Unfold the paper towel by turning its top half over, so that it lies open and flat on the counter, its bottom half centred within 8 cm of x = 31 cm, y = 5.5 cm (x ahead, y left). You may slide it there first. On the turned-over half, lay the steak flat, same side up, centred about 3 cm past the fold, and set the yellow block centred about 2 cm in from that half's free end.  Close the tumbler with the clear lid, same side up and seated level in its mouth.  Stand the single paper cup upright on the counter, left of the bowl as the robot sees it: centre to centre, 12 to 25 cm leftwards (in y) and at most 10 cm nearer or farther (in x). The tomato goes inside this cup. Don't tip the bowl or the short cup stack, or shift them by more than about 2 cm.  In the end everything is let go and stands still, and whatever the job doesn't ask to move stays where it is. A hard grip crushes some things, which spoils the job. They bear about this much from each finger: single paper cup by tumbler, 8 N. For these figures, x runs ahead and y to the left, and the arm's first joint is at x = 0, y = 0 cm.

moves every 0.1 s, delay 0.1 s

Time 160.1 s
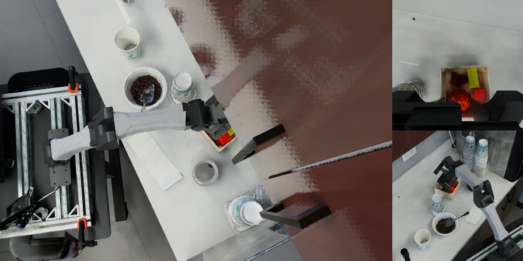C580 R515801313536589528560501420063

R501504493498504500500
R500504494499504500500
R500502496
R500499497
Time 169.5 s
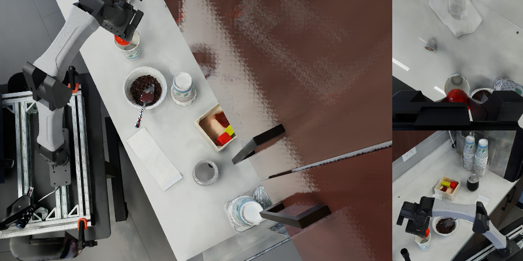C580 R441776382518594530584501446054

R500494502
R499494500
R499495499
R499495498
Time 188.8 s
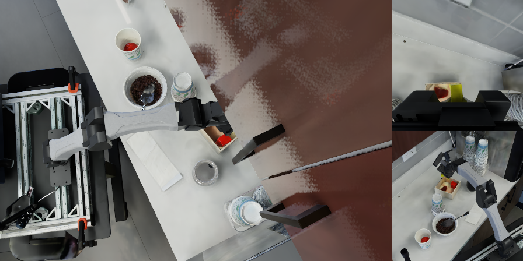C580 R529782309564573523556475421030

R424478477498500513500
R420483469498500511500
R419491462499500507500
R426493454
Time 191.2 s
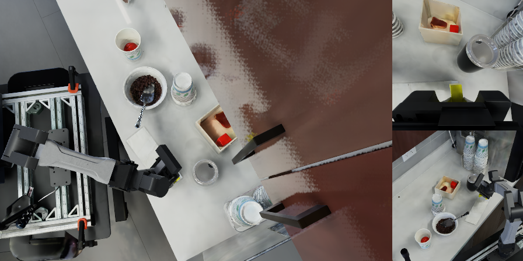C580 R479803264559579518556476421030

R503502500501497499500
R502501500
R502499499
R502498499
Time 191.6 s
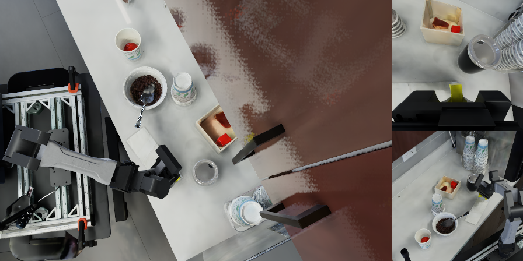C580 R479803264558579520558477422030

R501498500
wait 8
R500503499500501501500
R500506499
R499510499500501503500
R498513500500501504500
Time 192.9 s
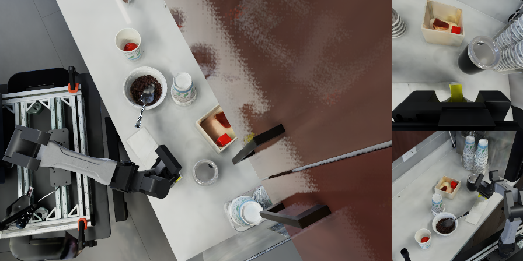C580 R480804264559578520558477422030

R497516500501501505500
R497515500501501505500
R498511499500501503500
R499507499
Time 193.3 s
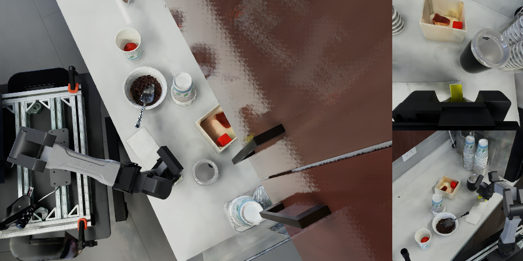C580 R479808264555581521559480422030

R500503499
R500503499
R499503499
R499503499
R499503499
R499503499
R499503499
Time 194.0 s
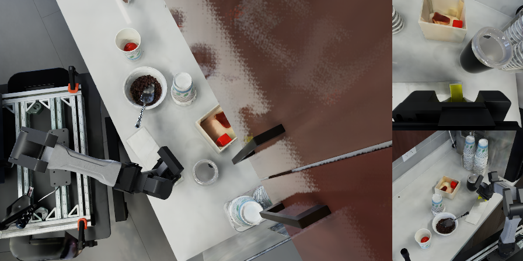C580 R479808264555581521559480422030

R499502500
hold
hold
hold
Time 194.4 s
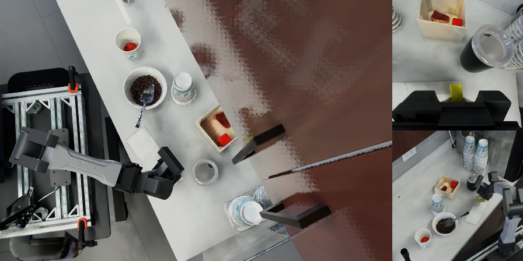C580 R479808264555581520558480421030

hold
R499500501501500501530
R499500501501500501530
R499500501501500501521
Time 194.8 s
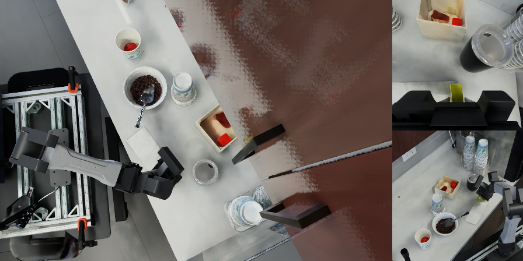C580 R479808264555581520558480421060

hold
R499489501
R499479501
R499464503501502500500
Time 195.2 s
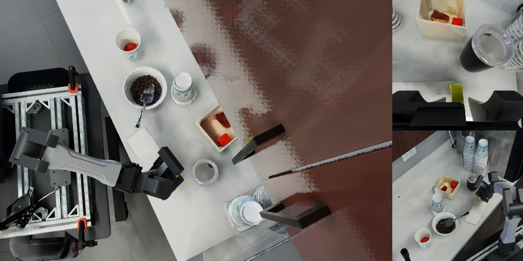C580 R479807264554582520558481421059

R501451505501504500500
R499449515503514501500
R497451526506523503500
R496462544510536506500
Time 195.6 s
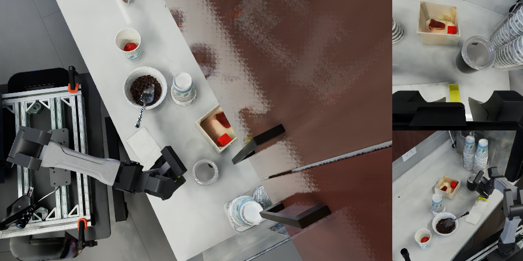C580 R481797266555582517551483415059

R495471553514547509500
R508475558516555508500
R521476558517559505500
R538482554516559502500
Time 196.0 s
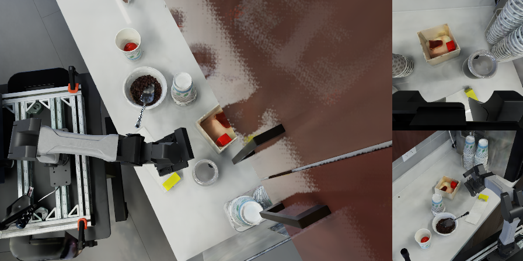C580 R487788289555583504506500400059

R545490552516556501500
R549494548514552499500
R552492546512549497500
R549491541510543496500
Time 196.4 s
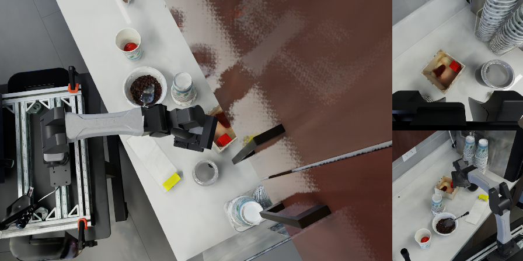C580 R504787304555583491465513407059

R544491536509539497500
R529500524507530499500
R518509514504523502500
R506521505501515505500
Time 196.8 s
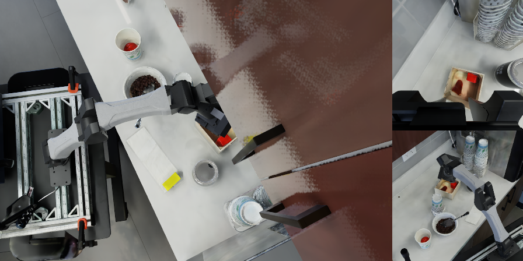C580 R520785315557580481440525424059

R504528501500509505500
R498522500499505505500
R496512501499502503500
R495504500
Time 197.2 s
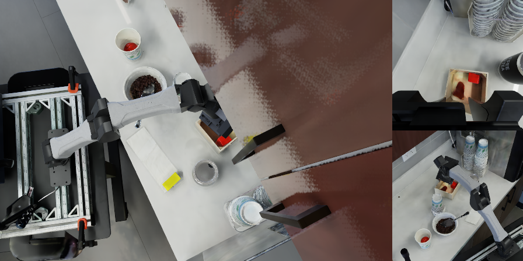C580 R522792316553582478434523429059

R496500501
R496500501
R496498501
R496498501
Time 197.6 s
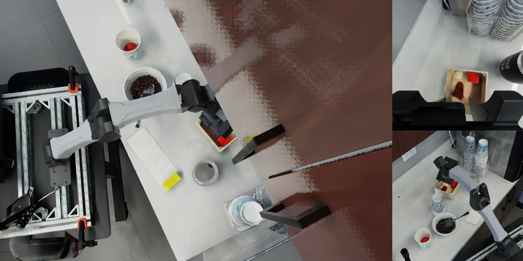C580 R522793315553582477433523429059

R496499502
R497498502
R497498500
R498497499
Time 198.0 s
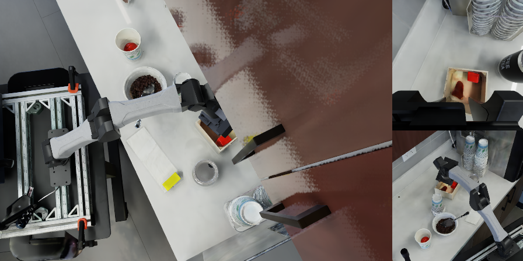C580 R522793316552582477434522428059

R499497499
R500495499
R501494499
R501494499
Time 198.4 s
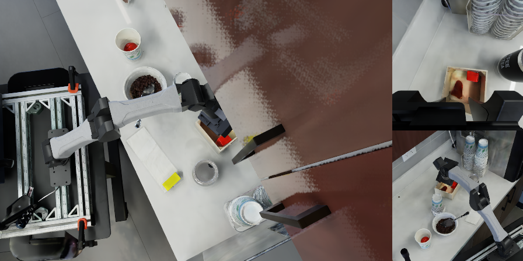C580 R521794316551583476433521428059

R501494499
R501494500
R501494500
R501495500
R501494500
R501495500
R501495500
R501495500
R501496500
R501498500
hold
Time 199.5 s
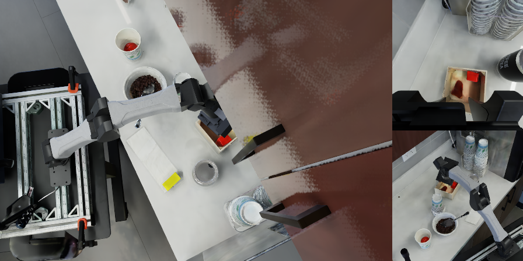C580 R521793316552582477434522428059

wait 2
R504506497499502499492
R506513494498504498492
R510522491496506497500
R513530489495507496505
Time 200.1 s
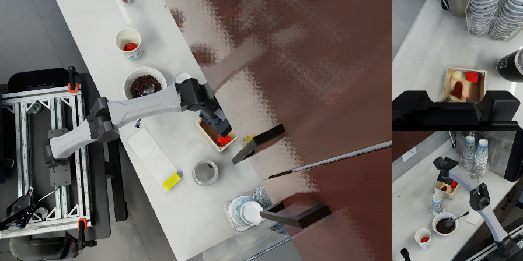C580 R522794315552581474432521430051

R515532490495507495500
R517532492496507495500
R518528497498505495500
R518528501498504497500
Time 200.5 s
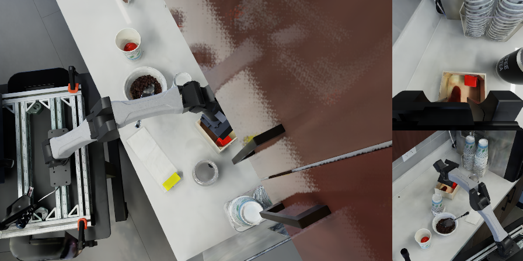C580 R524798312554578468429522433051

R515533503
R514538505
R508539505499501504500
R503536504499500505500
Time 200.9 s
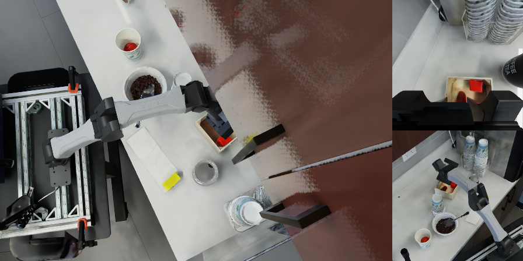C580 R529798313557575467429525434051

R498533503498500506500
R496532502498499506500
R496532502498499506500
R496534502498499506500
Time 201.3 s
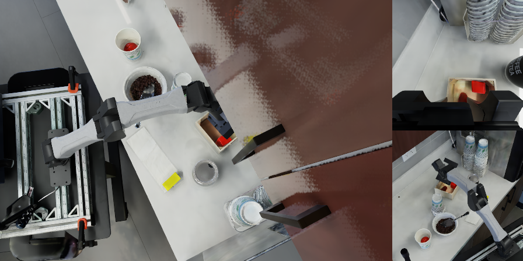C580 R530798313557575467429526435051

R496532502498500506500
R496527502499500505500
R497516502
R499502501
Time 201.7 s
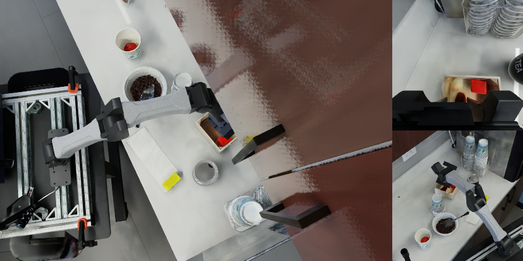C580 R529808314553578466428520434051

R501496500
R501496500
R501496500
R501496500
R501496500
R501496500
R501496500
R501496500
R501496500
R501496500
R501496500
R501497500
R501497500
R501497500
R501497500
R500500500
R500503500500499500500
R500504500
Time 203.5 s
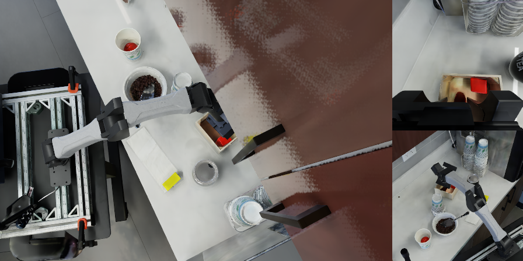C580 R528809314552578465427520434051

R500503500500499500500
R501504500500500500500
R501504500
R500507500499500501500
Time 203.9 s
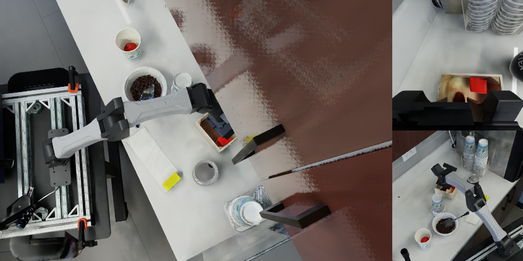C580 R528809314552578465427519434051

R500509500
R500510499499500502500
R499513499
R499516499499500503500
R499516499499500503500
R498518499499500503500
R498521499499500504500
R498521499499499504500
R498521499499500504500
R498520499499500504500
R498520499499500504500
R498520499499500504500
R497520499499500504500
R496520498498499504500
R495518498498499504500
R496511499499499503500
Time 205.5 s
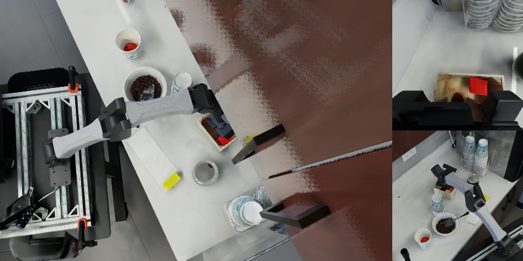C580 R528813314551578465427518434051

R500500500500500500500
hold
R500499500
R499498500
R499498500
R499498500
R499498500500500500495
R499498500500500500495
R499498500500500500490
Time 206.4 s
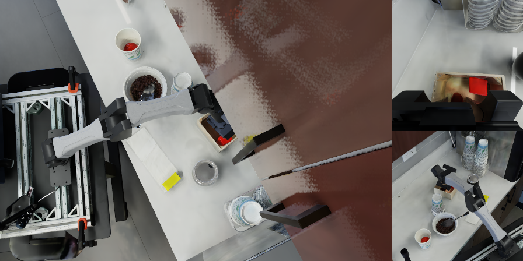C580 R528813314551578465427518434042

R499498500500500500490
R499498500500500500490
R499498500500500500490
R499498500500500500495
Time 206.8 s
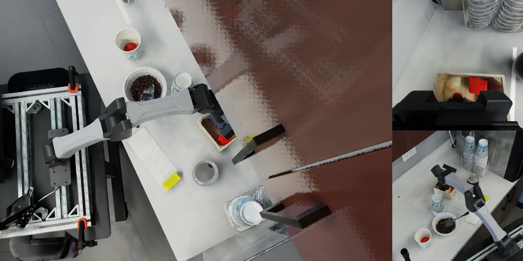C580 R528813314551578465427518434033

R499498500500500500495
R499498500500500500495
R499498500500500500505
R499498500
R499498500
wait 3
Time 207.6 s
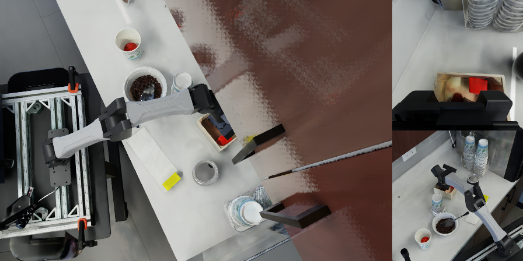C580 R528813314551578465427518434032

hold
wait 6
R501489499500500498500
R503480498501500496500
R505467498502500494500
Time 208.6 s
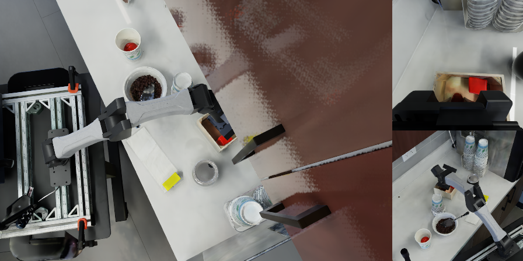C580 R528813313551579465427518434032

R509454498503501491500
R512438499504501487500
R514424501505500483500
R513417502505500482500
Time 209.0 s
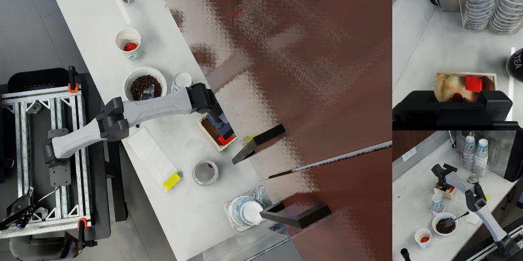C580 R527803313553577465427521434032

R510420501505500483500
R495437498503500489500
R481452495501500496500
R458465489499502504500
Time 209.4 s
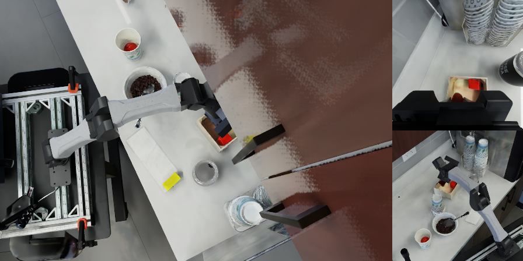C580 R524789312558574467429527435032

R445469485498504508500
R434477473499511508500
R433482463500518505500
R435491453501527500500
